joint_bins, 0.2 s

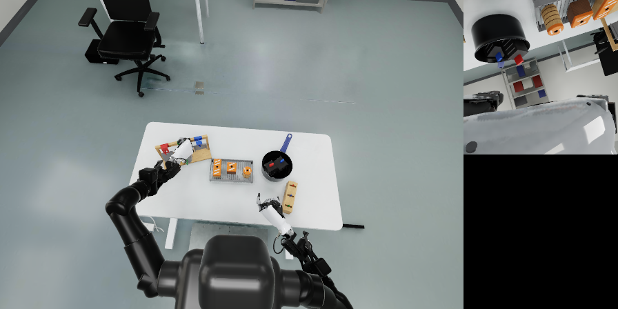R joints -21 -32 75 126 142 -22 -8, 334 -151 195, 88 12 -46, 3 95 30, 81, tips -50 85 194, -51 195 179, -63 128 153, -84 130 144, -104 131 134. L joints -99 36 49 -75 127 15 19, 577 290 134, 47 31 -82, 53 -85 -1, 33, tips 39 124 192, 44 184 194, 56 130 159, 76 134 150, 96 137 141. Camera 67 10 1147, 43 2 -90, 7 -100 2

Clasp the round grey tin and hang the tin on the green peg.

128 128 128 128 128 128 128 207 128 128 128 128 128 128 128 128 128 128 128 128 128 128 128 127 128 128 129 126 128 124 151 128 123 129 127 133 126 128 128 128 128 128 128 128 128 128
